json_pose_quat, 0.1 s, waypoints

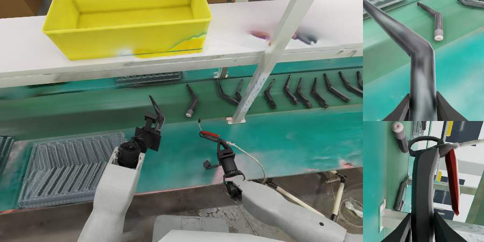R 480 -98 125, 96 25 -10, 6 15 99, 25. L 478 185 219, 72 -24 -65, -32 -95 0, 28. Base. Head 4 60. Camera 157 65 894, 48 2 -87, 5 -100 0
{"right": {"position": [0.480, -0.098, 0.125], "rotation": [0.445, 0.414, 0.615, 0.503], "gripper": 0.025}, "left": {"position": [0.478, 0.185, 0.219], "rotation": [0.068, 0.897, -0.148, 0.411], "gripper": 0.028}, "base": [0.000, 0.000, 0.000], "head": [0.063, 1.053]}

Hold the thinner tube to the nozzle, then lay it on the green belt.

{"right": {"position": [0.490, -0.067, 0.125], "rotation": [0.442, 0.412, 0.614, 0.508], "gripper": 0.000}, "left": {"position": [0.499, 0.136, 0.222], "rotation": [0.089, 0.888, -0.172, 0.417], "gripper": 0.000}, "head": [0.062, 1.054]}
